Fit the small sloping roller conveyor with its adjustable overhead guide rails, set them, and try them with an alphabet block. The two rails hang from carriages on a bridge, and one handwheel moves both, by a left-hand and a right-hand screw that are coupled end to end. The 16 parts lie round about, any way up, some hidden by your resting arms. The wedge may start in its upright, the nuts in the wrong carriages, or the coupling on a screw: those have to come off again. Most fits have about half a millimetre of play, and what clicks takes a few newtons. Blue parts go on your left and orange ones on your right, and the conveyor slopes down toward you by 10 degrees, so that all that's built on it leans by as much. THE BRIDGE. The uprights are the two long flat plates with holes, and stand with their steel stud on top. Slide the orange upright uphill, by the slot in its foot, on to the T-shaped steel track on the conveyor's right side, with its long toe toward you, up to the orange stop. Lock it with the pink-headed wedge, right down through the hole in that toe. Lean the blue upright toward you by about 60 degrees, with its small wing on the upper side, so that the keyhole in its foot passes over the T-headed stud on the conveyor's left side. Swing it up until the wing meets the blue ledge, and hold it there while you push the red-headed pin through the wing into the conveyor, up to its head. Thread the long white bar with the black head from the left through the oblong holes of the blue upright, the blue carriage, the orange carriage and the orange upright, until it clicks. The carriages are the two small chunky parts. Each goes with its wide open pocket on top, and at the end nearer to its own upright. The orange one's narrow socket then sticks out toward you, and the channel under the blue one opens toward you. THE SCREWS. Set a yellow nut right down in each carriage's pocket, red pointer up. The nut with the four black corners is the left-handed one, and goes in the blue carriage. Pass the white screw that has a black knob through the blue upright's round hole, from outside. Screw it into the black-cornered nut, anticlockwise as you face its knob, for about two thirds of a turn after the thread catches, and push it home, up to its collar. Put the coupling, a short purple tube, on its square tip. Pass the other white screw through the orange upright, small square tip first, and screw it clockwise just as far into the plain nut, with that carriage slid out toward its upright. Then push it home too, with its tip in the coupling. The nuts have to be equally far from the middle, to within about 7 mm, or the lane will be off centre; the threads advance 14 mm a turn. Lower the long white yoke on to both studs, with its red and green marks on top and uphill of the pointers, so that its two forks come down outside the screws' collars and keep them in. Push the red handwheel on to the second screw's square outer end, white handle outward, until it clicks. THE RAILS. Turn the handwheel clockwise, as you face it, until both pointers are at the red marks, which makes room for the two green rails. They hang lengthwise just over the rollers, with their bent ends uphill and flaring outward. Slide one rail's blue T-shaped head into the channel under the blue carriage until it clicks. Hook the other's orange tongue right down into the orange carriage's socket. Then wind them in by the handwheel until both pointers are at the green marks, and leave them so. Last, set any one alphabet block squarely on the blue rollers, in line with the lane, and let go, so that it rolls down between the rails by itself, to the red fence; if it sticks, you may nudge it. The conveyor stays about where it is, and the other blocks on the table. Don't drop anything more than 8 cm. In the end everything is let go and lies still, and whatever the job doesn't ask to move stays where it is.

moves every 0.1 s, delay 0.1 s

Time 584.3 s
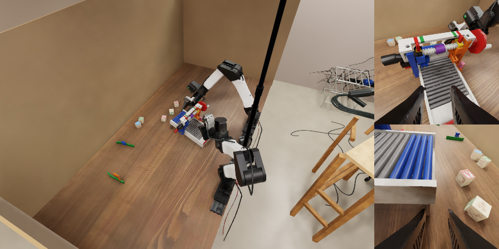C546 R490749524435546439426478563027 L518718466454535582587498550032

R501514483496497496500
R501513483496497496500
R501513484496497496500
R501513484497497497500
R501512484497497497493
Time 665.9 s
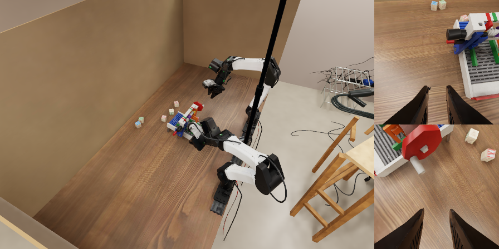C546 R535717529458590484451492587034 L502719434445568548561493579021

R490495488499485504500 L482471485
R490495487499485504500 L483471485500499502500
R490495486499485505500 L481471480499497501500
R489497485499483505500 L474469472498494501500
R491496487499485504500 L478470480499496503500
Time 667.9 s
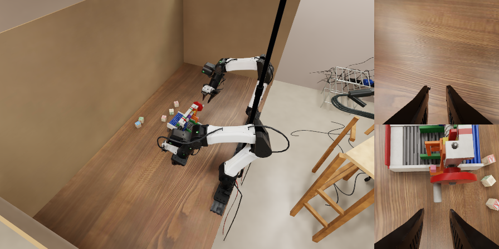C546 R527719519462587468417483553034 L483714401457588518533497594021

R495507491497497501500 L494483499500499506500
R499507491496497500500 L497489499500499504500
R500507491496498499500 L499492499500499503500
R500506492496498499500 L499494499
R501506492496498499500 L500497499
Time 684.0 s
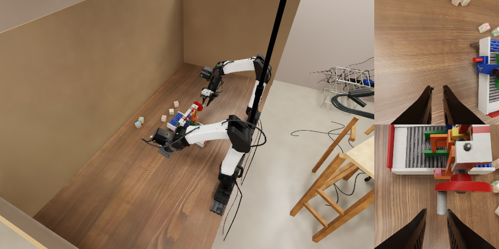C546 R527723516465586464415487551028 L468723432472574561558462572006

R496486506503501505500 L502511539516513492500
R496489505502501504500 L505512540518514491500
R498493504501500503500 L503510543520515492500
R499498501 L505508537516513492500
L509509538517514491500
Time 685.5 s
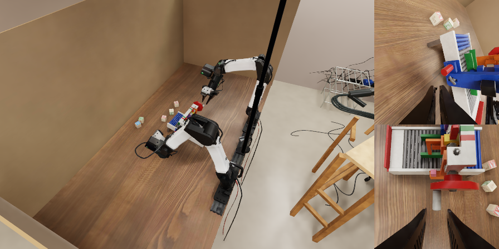C546 R526720517461585465416482551028 L475742462513542590562426526004

L503499514507504497500
L501498514506503498500
L503501515504503497500
L505505513503502495500
L504506513503502496500
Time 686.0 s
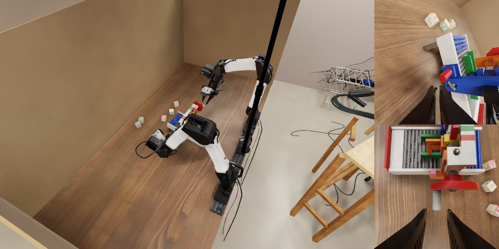C546 R526720517461585465416482551028 L474742465514539591564426522004

L505507511502502495500
L507508508501502494500
L507507506501502495500
L505505505501502496500
L505506504501502496500
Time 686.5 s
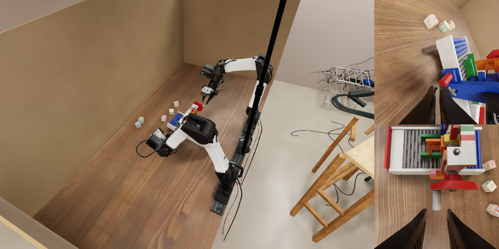C546 R526720517461585465416482551028 L474743467514538591563426522004

L506506504501502496500
L506506504501502496500
L505503504502502497500
L503500503
L502499501
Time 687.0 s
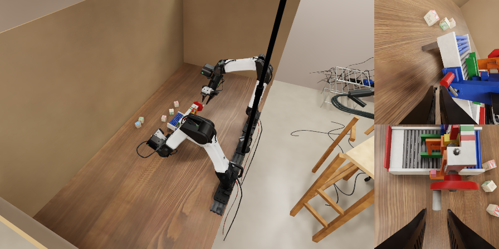C546 R526720517461585465416482551028 L475744468516538591561424521004

hold
hold
hold
hold
hold
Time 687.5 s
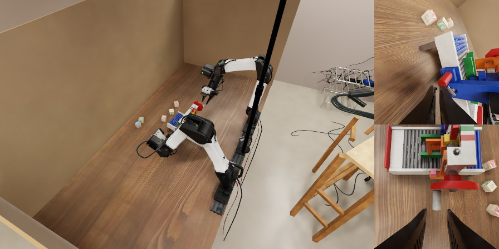C546 R526720517461585465416482551028 L476744468517536592561423520004

L500501503
L501501505
L503502507499500499500
L505503507
L505503507
L505503506498499499500
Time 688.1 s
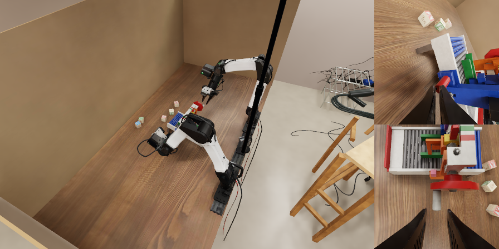C546 R526720517461585465416482551028 L476743472517535592562424517004

L507503504498500499500
L510503504499501498500
L512501506500503498500
L512501506500503498500
L512501506500503498500
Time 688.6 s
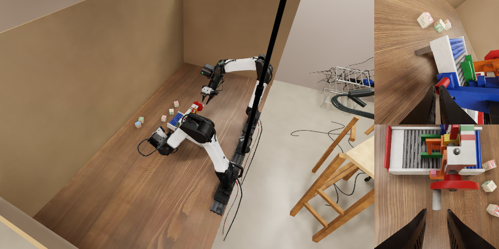C546 R526720517461585465416483551028 L476743472517535592562424518004

L512501506500503498500
L512501505500503498500
L512501505500503498500
L512501506500503499500
L511501505500503499500
L511501505500503498500
L511501505500503498500
R496501506500503497500 L504493495501502500500
R491502511500507494500 L496485484502501503500
R486502516501509492500 L489478476504501506500
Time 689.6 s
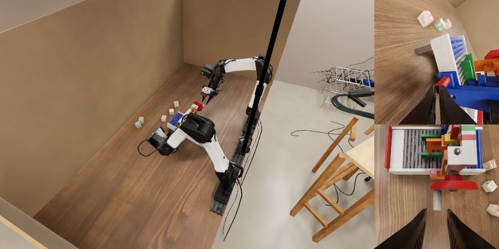C546 R526721517462586465416485552028 L478745471519536591559421519004

R475498526502513492512 L479473473501496511500
R468495532503516491512 L469470471496492516500
R468494532503516492506 L471471475493491516500
R467498533503517492510 L471474474489489516500
R466501534503518492509 L471476472487488515500
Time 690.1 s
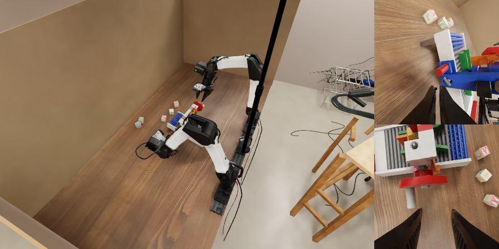C546 R516719526466589470423493564044 L475740462514541590560424525004

R464502536503518492500 L471476469486487515500
R465507536503519491510 L472474466485486516500
R464510537503519492510 L474473464484486516500
R466513536503519492505 L477473463484486515500
R468518535503519492500 L479475460483486514500
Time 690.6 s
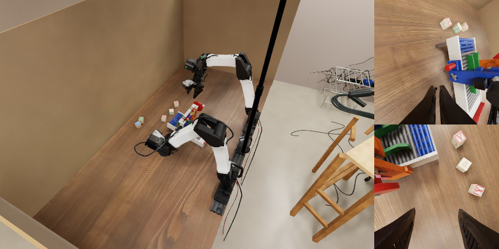C546 R502721537470592477437499577058 L471734452498556583562436545004

R470521536504519492500 L482476458483485513500
R471524535504519493500 L483476457483485513500
R473528534504519493500 L486475456483485513500
R475531533504519493500 L490476453482485511500
R477532532504518493500 L492477453482485511500
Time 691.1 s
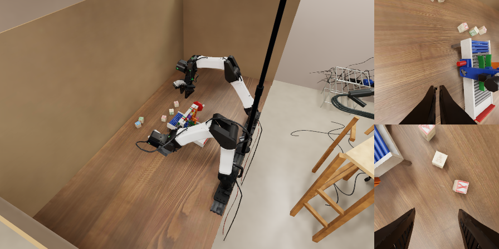C546 R491730547473595484453501588058 L469727439482569570559450564004

R477534530503516495500 L495476450481485511500
R476535528503515497500 L498475448481484511500
R479532524503512498500 L498477450482485510500
R484527518503509499500 L501478450482485510500
R486522512504506500500 L505480448481484509500
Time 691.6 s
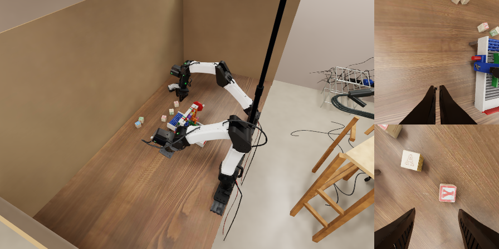C546 R483742553476596487465504594058 L472720425468579553551467580004

R489518509504504500500 L507479449481485509500
R492515507503503499500 L509481452482486508500
R496514507503503498500 L511485457484488506500
R496512507503503499500 L510486462485489505500
R496509507503503499500 L509487466487490505500
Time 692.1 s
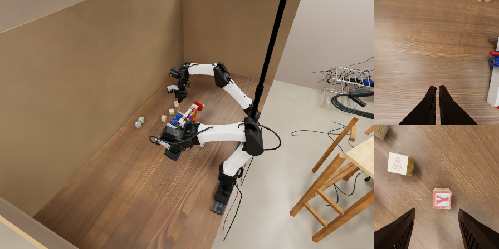C546 R481745555474596489468502595058 L477714412459584534542484590004

R498510506502502498500 L506488470489492505500
R498510506502502498500 L505489472490492505500
R498508505502502499500 L505491474491493504500
R498504504 L505492476491493504500
R497499503 L505492476492493503500
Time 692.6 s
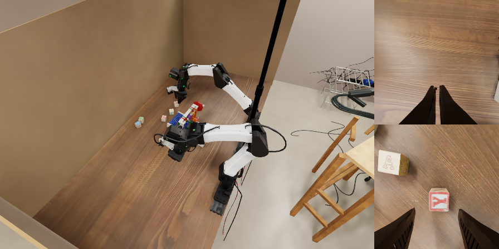C546 R481747556476597491470501595058 L479712407456586527538490592004

R498499501 L506493477492493503500
R498499500 L506493477492493503500
L504493480493494503500
L503494482494495503500
L502495483495495503500
